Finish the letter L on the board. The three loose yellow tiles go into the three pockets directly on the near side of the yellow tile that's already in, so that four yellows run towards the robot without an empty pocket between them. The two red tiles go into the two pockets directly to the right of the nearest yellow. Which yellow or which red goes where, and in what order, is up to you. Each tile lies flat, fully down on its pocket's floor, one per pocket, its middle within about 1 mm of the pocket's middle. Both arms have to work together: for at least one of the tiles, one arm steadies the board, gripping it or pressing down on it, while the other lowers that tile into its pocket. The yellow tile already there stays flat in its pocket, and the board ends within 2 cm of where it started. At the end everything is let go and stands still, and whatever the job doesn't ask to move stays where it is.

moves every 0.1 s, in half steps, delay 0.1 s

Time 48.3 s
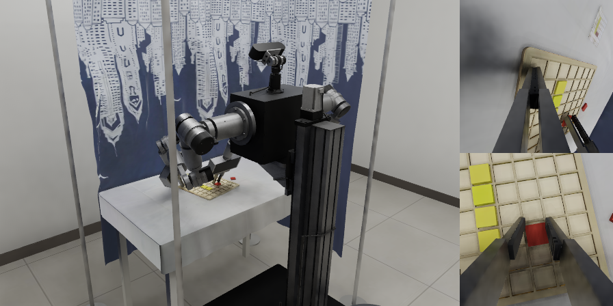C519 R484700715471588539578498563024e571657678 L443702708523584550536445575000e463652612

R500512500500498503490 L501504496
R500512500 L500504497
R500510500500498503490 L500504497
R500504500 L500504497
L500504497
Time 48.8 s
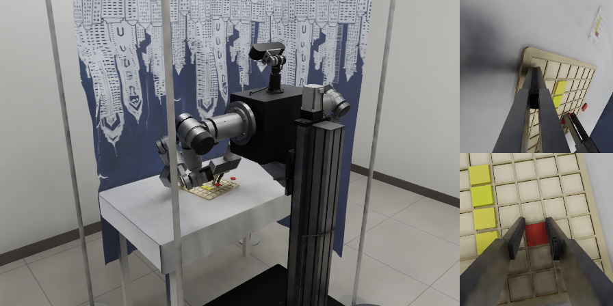C519 R483701716469587539577500563024e573658678 L443702708523584550536445575000e463652612

L501504496
L501504496
L500504497
L501504498
L500504497
L500504497
L503504497
L501504496
L500504497
L500504497
L500502497
R500500500500500500514 L500504497
R500500500500500500512 L501504496
R500500500500500500506 L501504496
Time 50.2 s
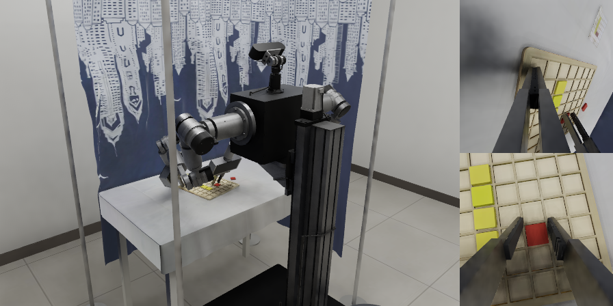C519 R483701716468587539577500564033e573658678 L443702708523584550536445575000e463652612

L500504497
L500504497
L500504497
R500488500 L501504496
R500476500 L500504497
R516464516498472496500 L500504497
R528452529498446493500 L500504497
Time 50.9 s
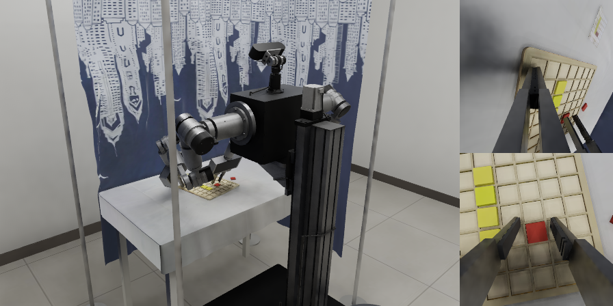C519 R484699715467587537574499568036e574658680 L443702708523584550536445575000e463652612

R545466546498440493500 L503504497
R553480552498438493500 L503504497
R559492560499438492500 L500504497
R558496559498438493500 L500504497
R554504553498442493500 L500504497
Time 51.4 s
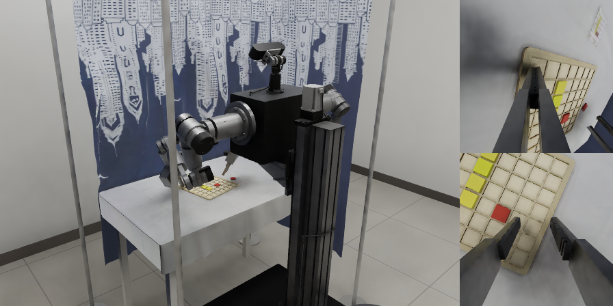C519 R496692727459590513524497597036e583661699 L443702708522584550537445575000e463652612

R550508550500446494500 L500504497
R533518533498464499500 L501504496
R516526518497480503500 L500504497
R506524505498490506500 L500504497
R503520503496496507500 L500504497
